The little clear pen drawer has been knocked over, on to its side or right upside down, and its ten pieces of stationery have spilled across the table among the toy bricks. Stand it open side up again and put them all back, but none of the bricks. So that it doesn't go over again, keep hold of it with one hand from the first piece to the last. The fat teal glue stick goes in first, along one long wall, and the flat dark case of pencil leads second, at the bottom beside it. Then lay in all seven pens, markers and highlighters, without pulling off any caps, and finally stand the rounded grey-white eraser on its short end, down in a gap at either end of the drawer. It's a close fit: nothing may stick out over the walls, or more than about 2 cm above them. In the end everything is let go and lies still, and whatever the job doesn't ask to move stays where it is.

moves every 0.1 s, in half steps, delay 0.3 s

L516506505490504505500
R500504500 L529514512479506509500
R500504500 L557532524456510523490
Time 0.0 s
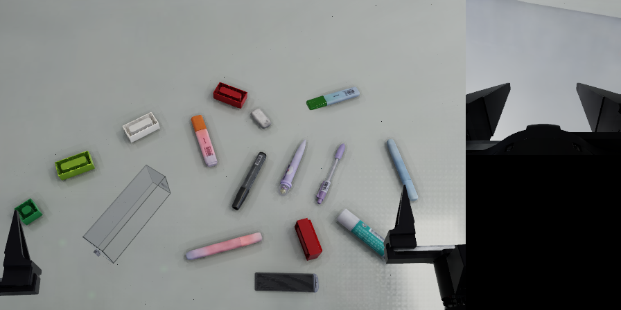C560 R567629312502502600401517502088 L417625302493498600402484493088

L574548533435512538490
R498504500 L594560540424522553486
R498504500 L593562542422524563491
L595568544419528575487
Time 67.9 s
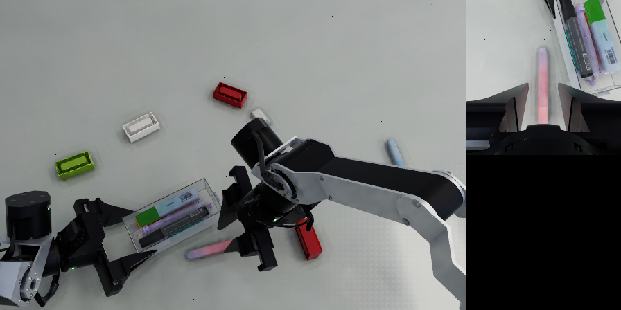C560 R493672306451586486473500596039 L461677313575553540453500588072

hold
hold
hold
hold
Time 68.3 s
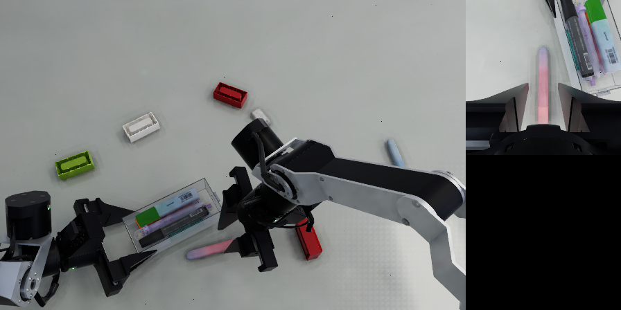C560 R493672306451586486473500596039 L461677313575553540453500588072

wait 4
R502516498498500498500
R504532498
R504544498498500498495
R502544498500502498495
R502528500500500500486
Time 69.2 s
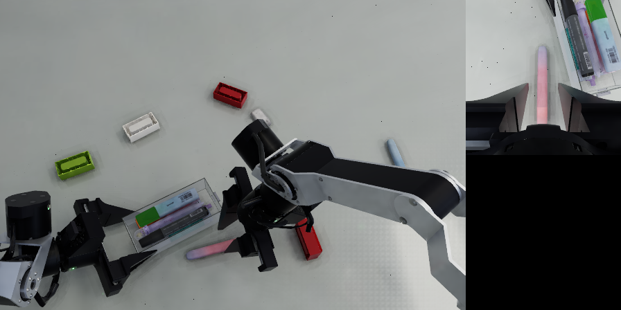C560 R493674306451586487472499596039 L461677313575553540453500588072

R502512498500500500486
R500502500500500498486
R500500500500500498486
R498494502502502500488
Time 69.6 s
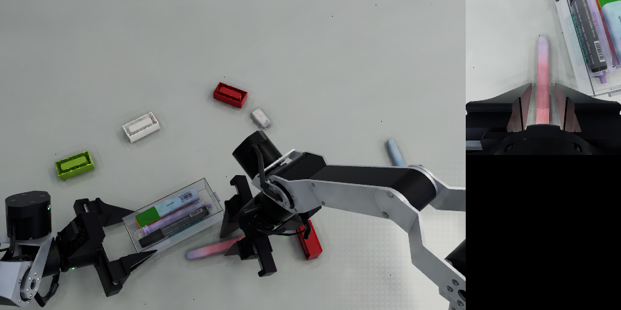C560 R494680306451586486473500596027 L461677313575553540453500588072

R498490504502502500490
R496454506502500502494
R491418509504500502494
R464402528506494504494
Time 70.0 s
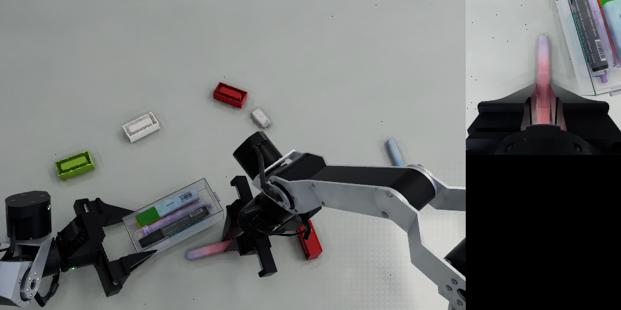C560 R494681306451586486473500596015 L461677313575553540453500588072

R439408540506488504490
R406446554504478502490
R388480563502470500490
R398508553500472500490
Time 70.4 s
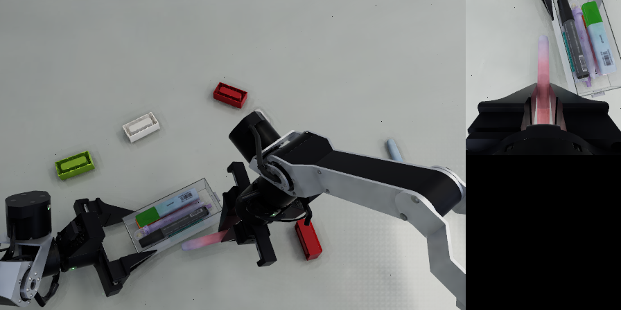C560 R491668308452586485471500596015 L461677313575553540453500588072

R419516541498478500490
R450528525498488498490
R471538512
R486534503
